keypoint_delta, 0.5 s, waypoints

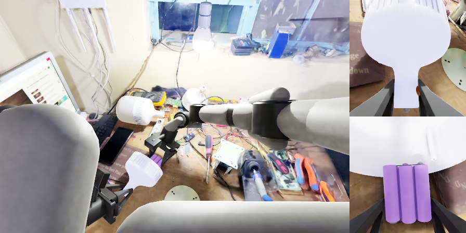R -69 591 343, -41 78 -48, -79 -3 61, 55. L -153 556 214, 59 47 66, 80 -25 -54, 27. Base. Camera 617, 0 72 70, 100 0 0

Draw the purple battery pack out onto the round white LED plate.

R549469493477503527541507475 L500500500478507514522493485 B500500500
